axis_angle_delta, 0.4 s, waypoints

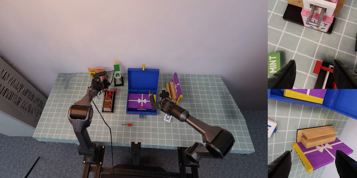R 295 -152 191, 55 -14 -82, 82 25 51, 57. L 449 298 101, 48 15 -87, 31 -95 1, 48. Camera -126 20 1053, 50 3 -86, 2 -100 -2

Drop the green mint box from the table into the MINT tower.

right position: 0.0 0.0 0.0; gripper: 5.8
left position: -6.0 7.0 -2.0; rotation: 0.07 0.02 1.00 4.3; gripper: 4.9
